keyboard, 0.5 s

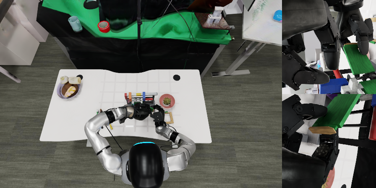R 39 957 330, -85 21 49, 50 -1 87, 5, tips -8 82 124, 3 97 123, -44 50 62. L -14 861 326, 10 45 88, -61 -68 42, 12, tips -14 -78 124, -12 -99 123, -52 -47 58. Camera 1077, -2 91 42, 100 2 0

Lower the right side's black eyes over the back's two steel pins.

R> w5 x5 L> z6
